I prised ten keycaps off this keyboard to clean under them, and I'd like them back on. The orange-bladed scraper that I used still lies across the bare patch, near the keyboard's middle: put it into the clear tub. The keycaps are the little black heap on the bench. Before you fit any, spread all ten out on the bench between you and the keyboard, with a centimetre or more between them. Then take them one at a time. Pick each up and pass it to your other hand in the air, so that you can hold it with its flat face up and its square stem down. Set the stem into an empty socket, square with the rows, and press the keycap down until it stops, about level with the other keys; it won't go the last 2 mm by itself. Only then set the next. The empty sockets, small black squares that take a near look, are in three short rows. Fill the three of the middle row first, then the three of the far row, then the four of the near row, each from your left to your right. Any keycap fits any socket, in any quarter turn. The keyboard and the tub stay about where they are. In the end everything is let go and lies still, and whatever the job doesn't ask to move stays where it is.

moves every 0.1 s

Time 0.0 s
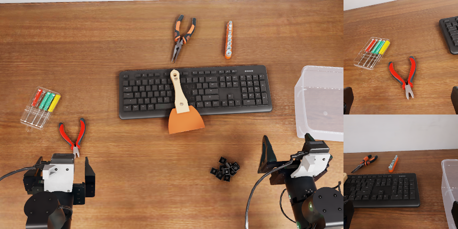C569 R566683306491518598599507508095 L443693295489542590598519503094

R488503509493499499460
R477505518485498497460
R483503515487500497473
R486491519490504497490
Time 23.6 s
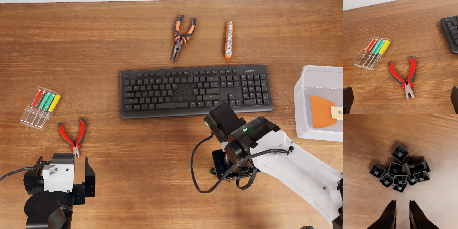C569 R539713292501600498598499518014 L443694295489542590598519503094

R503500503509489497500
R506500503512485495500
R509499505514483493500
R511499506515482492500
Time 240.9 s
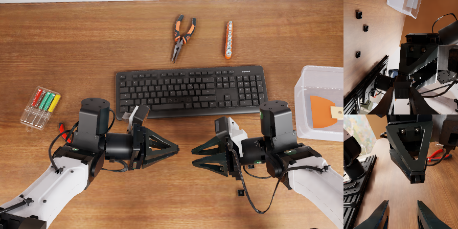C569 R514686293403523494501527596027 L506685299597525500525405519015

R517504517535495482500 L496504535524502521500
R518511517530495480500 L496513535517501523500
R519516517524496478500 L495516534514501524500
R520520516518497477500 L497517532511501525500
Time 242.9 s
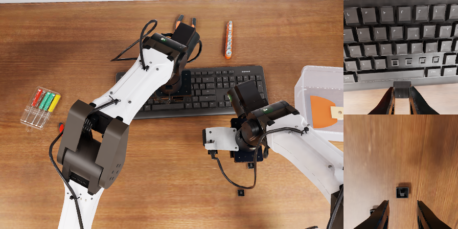C569 R543714305492600506496494600027 L504711340505600506600495500015

R508509505500502493500 L492511509502496506500
R505511503498501495500 L494512506501496504500
R503510503498500497500 L495513505500497502500
R502509503 L496513504500497502500
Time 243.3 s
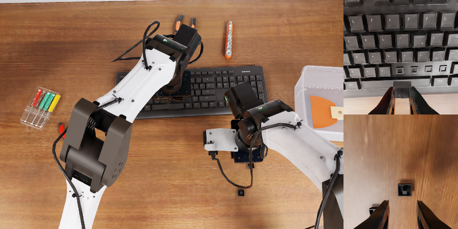C569 R545718305498600503497497600027 L504713342502600508600498501015

R501507504499500499500 L496514503499497502500
R501508503 L495516502499497502500
R502508502498500499500 L495515501499497502500
R501504503 L494512500499497502500
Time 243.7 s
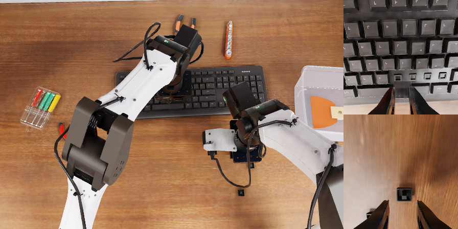C569 R545720305499600502497498600027 L504715343502600509600498501015

R501502503 L493512498498497502500
R500500503 L493512497497497502500
R500500504 L493512496497497502500
R500500504 L493512496497497502500
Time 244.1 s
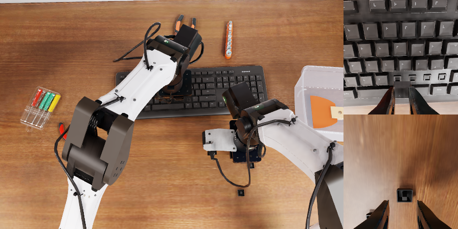C569 R545720305499600501497499600027 L504715343502600509600498501015

R500500503 L493512496497497502500
L493510497497497502500
L495507498498498502500
L497503499
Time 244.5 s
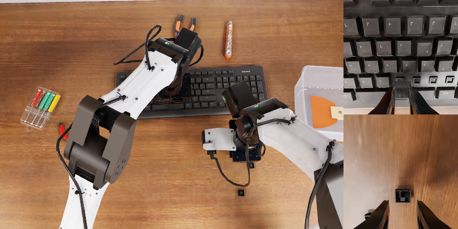C569 R545721306499600501496499600027 L503718342500600507600499503015

L498500500
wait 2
L498500500
L498501501
L498503501
L498504500
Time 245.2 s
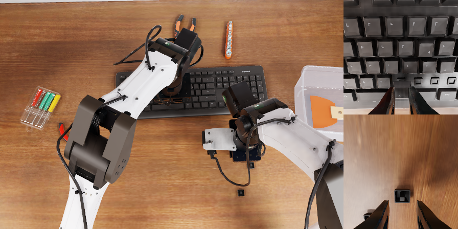C569 R545721306499600501496499600027 L503718342500600507600500503015

L498506499499500501500
L498507500
L498505501
L499503501
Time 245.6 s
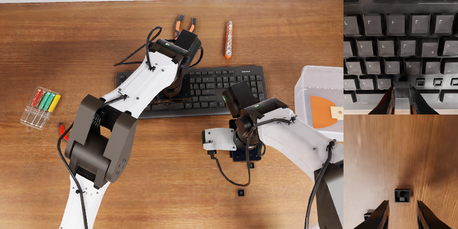C569 R545721306499600501496499600027 L503719342499600506600501503015

L499503501
L499503501
L499503501
L499503500
L499503500
L499503500
L498503500
L498503500
L499503500
L499503500
L499503500
L499499501
L500496502501500500500
L501492503502500499500
L502489504503500499500
L502489504503500499500
L502489504503500499500
L502489504503500499500
L502489504503500499500
L502489504503500499500
L502489504503500499500
L502489504503500499500
L502489504503500499500
L502489504503500499500
L502489504503500499500
L502489504503500499500
L502489504503500499500
L502489504503500499500
L502487505503500498500
L503484505504500498500
L503482506505500498500
L504480507505500497500
L504480507505500497500
L503480507505500497500
L504480507505500497500
L504480507505500497500
L503480507505500497500
L503480507505500497500
L503481506504500498500
L503485504504500498500
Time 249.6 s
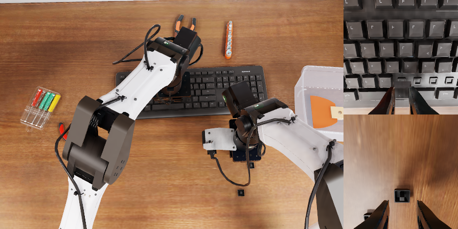C569 R545721306499600501496499600027 L503716343500600509600499503015

L503490503
L502495502
hold
hold
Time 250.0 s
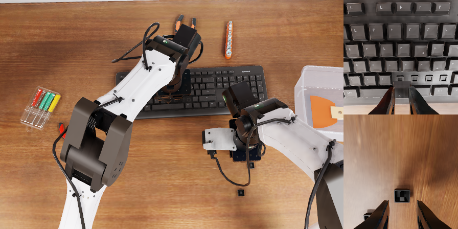C569 R545721306499600501496499600027 L503714344501599511600498503015

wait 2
L501503499499500500500
L501507498498500501500
L500508498
L500511496497500501500
L499515495496500502500
L499516494495500502500
L499516494495500502500
L499516495496500502500
L499517494495500502500
L499517494495500502500
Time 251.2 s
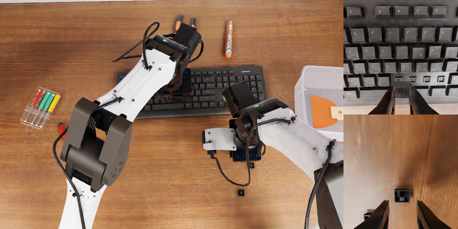C569 R545721306499600501496499600027 L504714344502599511600498503015

L499516494496500502500
L499511496497499501500
L499505497
L499503497
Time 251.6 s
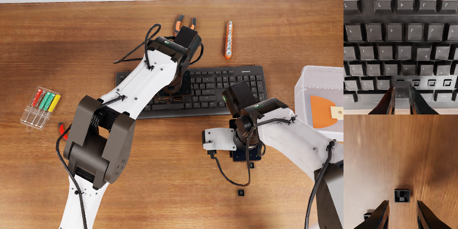C569 R545721306499600501496499600027 L503717344500600509600499504015

L499503497
L499503497
L499503497
L499503497
L499503497
L499503497
L499503498
L500501499
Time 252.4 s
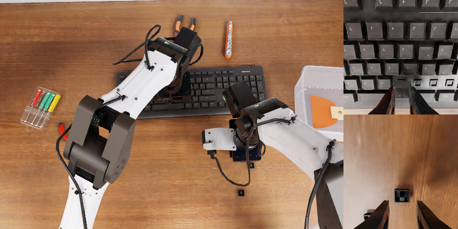C569 R545721306499600501496499600027 L503717343500600508600500504015

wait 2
L500502498499501501500
L500503498
L500504498
L499505498498500501500
L499505498
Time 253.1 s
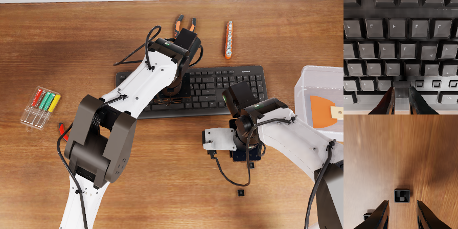C569 R545721306499600501496499600027 L503719343499600507600500504015

L500505499
L501502501
L500502500
L500502500
L500502500
L500502500
L500502500
L500502500
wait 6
L501494502501500500514
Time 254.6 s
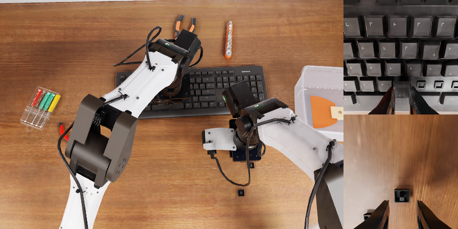C569 R545721306499600501496499600027 L503720342499600506600501504017

L502487505503500499505
L503479507505500498500
L505471509507501496500
L505466509508501496500
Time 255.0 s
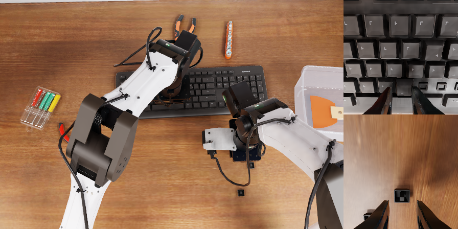C569 R545721306499600501496499600027 L502720342498600505600502504020

L505461510509501495500
L506457510510501495500
L506454510510501494500
L506455510510500494500
L505458510510501495500
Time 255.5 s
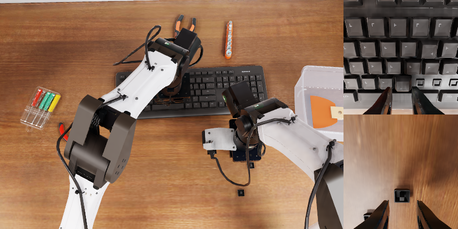C569 R545721306499600501496499600027 L503718342499600507600500504020

L504464508508501496495
L504469507507501496495
L504475506506501497494
L503481505504501498494
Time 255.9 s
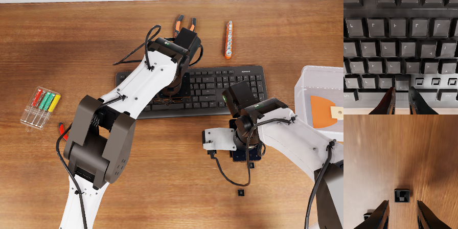C569 R545721306499600501496499600027 L503718342499600508600500504013

L502487504503501498495
L502493503502501499495
L501498502500501500495
L501503501499501500495
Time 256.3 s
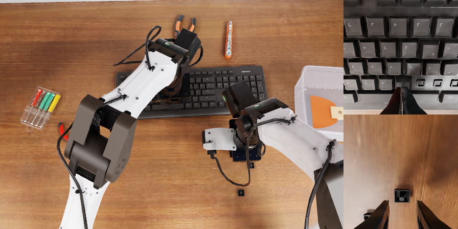C569 R545721306499600501496499600027 L503719342499600506600501504001

L501499502
R501503500499500499500 L502496503
R501507500 L501498502501501500500
R501509500498499499500 L501501501500501500500
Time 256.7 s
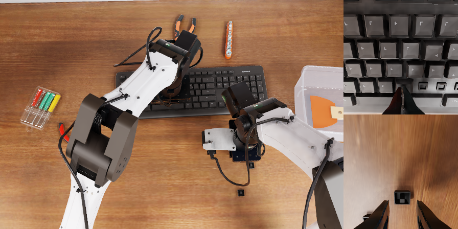C569 R545722306500600501496499600027 L502720342498600506600502504000

R502508500 L501502501
R502508499498499499500 L501503500499501500500
R501509500 L500504500
R501509499498499499500 L500505500
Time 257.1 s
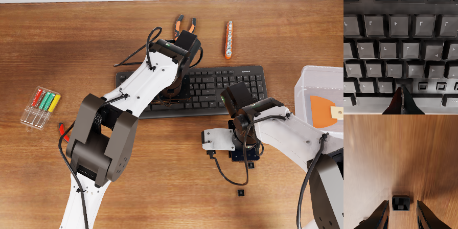C569 R545724306500600499496501600027 L502720342498600506600502504000

R501506498 L500505500
R501503498 L500505500
R501501499 L500505500
L500505500
L500505500
L500505500
L500505500
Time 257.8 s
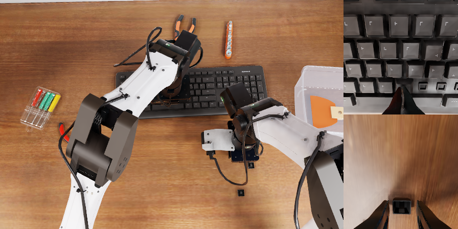C569 R545725306500600498496502600027 L502720342498600506600502504000

L500505500
L500505500
L500505500
L501505500
L501505500
L500505500
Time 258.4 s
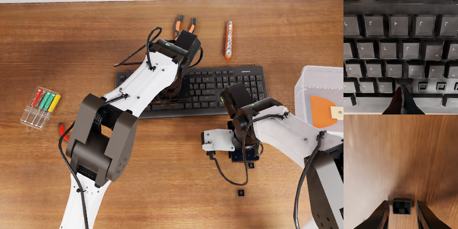C569 R545725306500600498495502600027 L502720342498600506600502504000

R501501499500500499485 L502490503502501499500
R501501499500500499485 L503475506505501497500
R501501499500500499493 L504469508507500496500
L505456508510500494527
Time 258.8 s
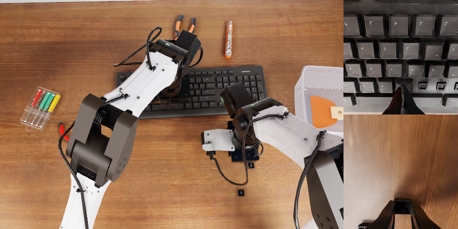C569 R545725306501600498495502600016 L502720342498600506600502504000

L506442507513500491527
L505440500513500484515
R500501499500500500506 L504443494512500477500
R497492507503500501500 L503453485508500473500
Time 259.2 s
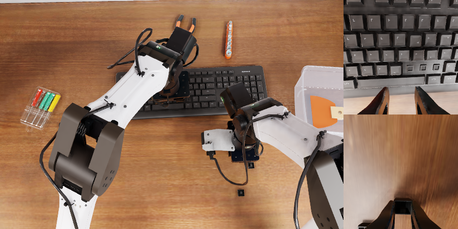C569 R545725306501600498495502600016 L504711341512598514599487505026

R493484515507500503500 L500460481505500472500
R491475513506500505500 L501463478504501471500
R489466512506500507500 L504462477505502470500
R484463508505500515500 L505460477505502470500
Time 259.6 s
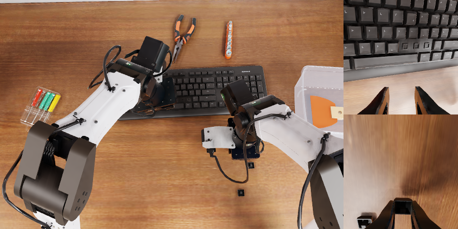C569 R545722307501600500495500600016 L502708335533593516594465507026

R479465503504500522500 L506459476505502470500
R476468498501499527500 L506460476505502470500
R473469493500498529500 L505460476505502469500
R472471488498497530500 L504461475505502469500
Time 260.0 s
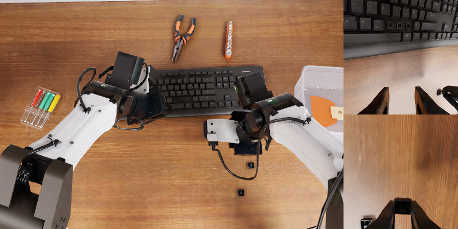C569 R540714309481598504498496600016 L501703327557580518581441507026

R472472485497497530500 L504461475504503469500
R471471484497497531500 L505461474504503470500
R471470484498497531500 L505461475505503470500
R471469484498497532500 L504462475504503470500
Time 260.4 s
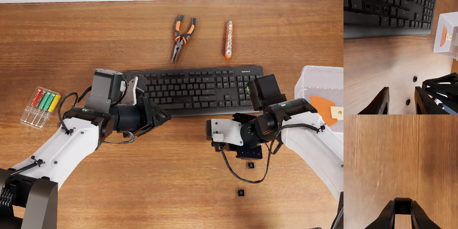C569 R533707304453588500498499600016 L501698320579558521558419506026

R471468486499498532500 L502463475503503470500
R472467486499498532500 L502465475502503470500
R473466486498498532500 L502466473502503470500
R473465486498498532500 L500466468499505472500
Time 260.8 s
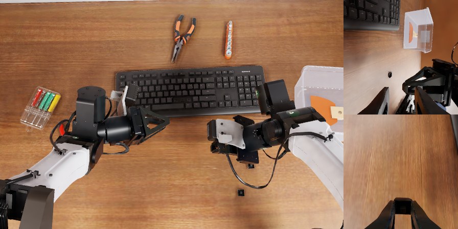C569 R527702302434575500498499600016 L501693316591535524536407500026

R474464486498498533500 L498467462496507474500
R476465485497498531500 L496465457496511478500
R479466485496499529500 L495465452495515482500
R482469486495499525500 L496467456497515486500
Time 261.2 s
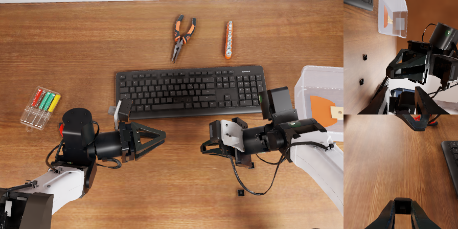C569 R520695300415552500498496600016 L500686304598512516512401503026

R482468485494498525500 L502469462501515488500
R481466484494498527500 L507474467501514490500
R481466481492497529500 L514483477498510493500
R481468477488496528500 L519493484493507497500
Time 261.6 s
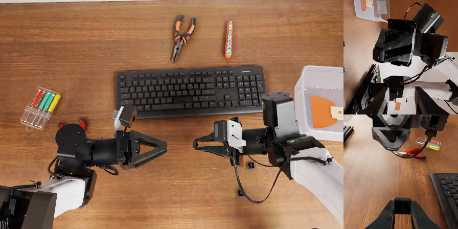C569 R515687301404528505501485599016 L502680296600501506501400498026

R487477476484495520500 L515495490494504499500
R490485476479494514500 L508493496
R490487482483495510500 L503493499
R489491485484495508500 L502493499503499499500
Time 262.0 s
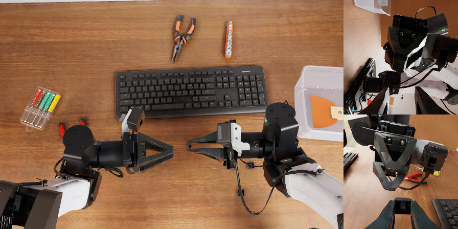C569 R511680297401511502500488599016 L504680295600501503501400504026

R490496487484496506500 L502493499504500499500
R491497489485496505500 L502493498504500499500
R492498490486497504500 L501493499503500500500
R492498491488497504500 L501494499503500500500
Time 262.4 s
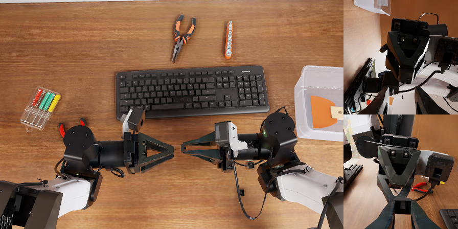C569 R508678296400503499499493600016 L504679295600501503501400505026

R493499493490498504500 L500493499504500500500
R495501495490498502500 L500495500504500499500
R498502496491499500500 L500497500503500500500
R499500496494499499500
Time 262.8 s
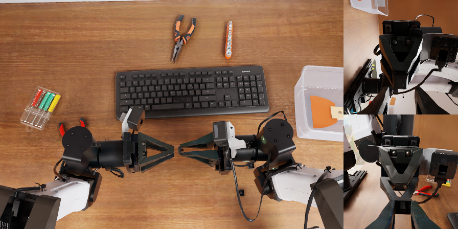C569 R507678295400501497497500600016 L504678295600501503501400502026

R499499496497499500500
R499498496
R499497497
R499498498
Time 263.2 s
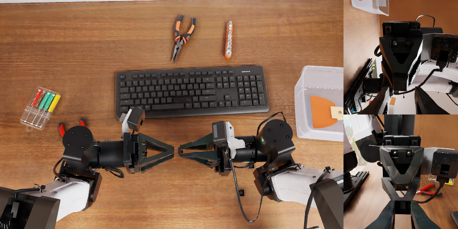C569 R507678294400501497497502600016 L504678294600501503501400501026

hold
hold
hold
hold
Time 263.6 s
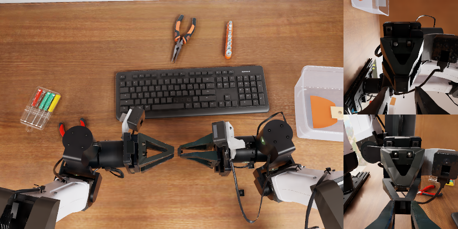C569 R507678294400500496496502600016 L504678294600501503501400501026

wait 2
L503499501
L506499501
L506498502
L506498503
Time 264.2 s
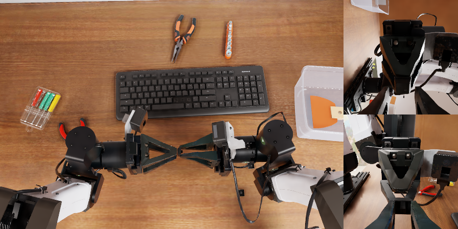C569 R507678294400500496496502600016 L506678294600501502501400501026

L506498504
L505498504
L503498505
L501498505
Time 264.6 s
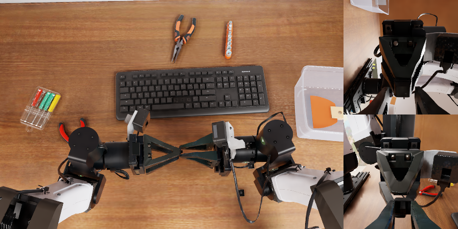C569 R507678294400500496496502600016 L507678294600501503501400501026

L501498505
L501499504500500499495
L501499504500500499495
L501501503498500500494
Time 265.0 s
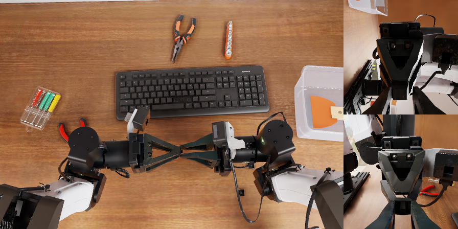C569 R507678294400500496496502600016 L507678294600501503501400500021

L500501502498500500494
L500500501499500500494
L500500501499500500494
L500500501500500500494
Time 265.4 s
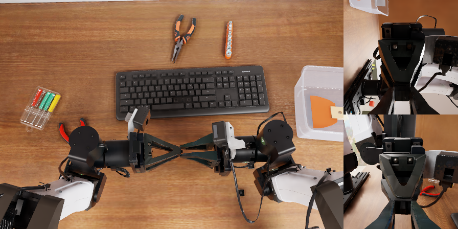C569 R507678294400500497497502600016 L507678295600501503501400501015

L500500501500500500494
L500500501500500500495
L500500500500500500507
hold
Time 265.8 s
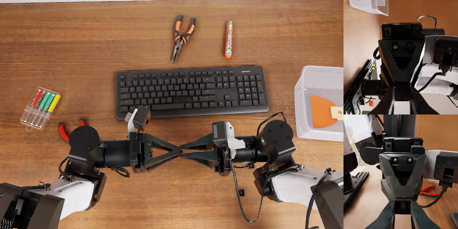C569 R507678294400500497497502600016 L507678295600501503501400501015

hold
hold
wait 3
R500501500500500500514
R500501500500500500511
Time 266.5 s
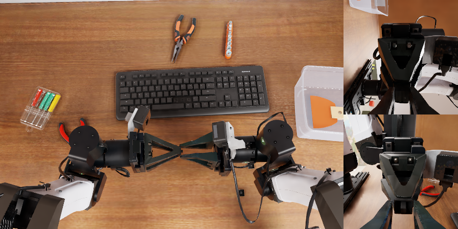C569 R507678294400500497497501600024 L507678295600501503501400501015

R500501500500500499505
hold
hold
R500496501
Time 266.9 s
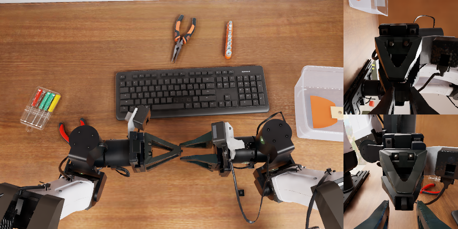C569 R507679294400501497497502600027 L507678295600501503501400501015

R509498501501500499500 L494503503500500503500
R517501500500501498500 L488506506500499507500
R521505498503500491500 L490504513506500512500
R522512494504500484500 L495499520516501516500
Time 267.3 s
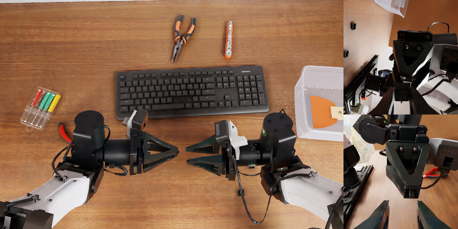C569 R511685292401512497500523597027 L506684297599515502514404523015

R519502495520497484500 L499498526524503518500
R517495503532496485500 L499501531526502520500
R517503507531496483500 L500507532524503522500
R518509507527497481500 L500515531518502523500
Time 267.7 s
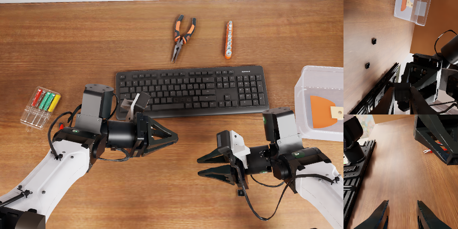C569 R517688287406533495500516599027 L506686305593536503535407513015

R519512507523497479500 L501518530515503524500
R520513506519498478500 L501519529511502525500
R521514506515499477500 L500519529509502525500
R521514506512500476500 L500519529508501526500
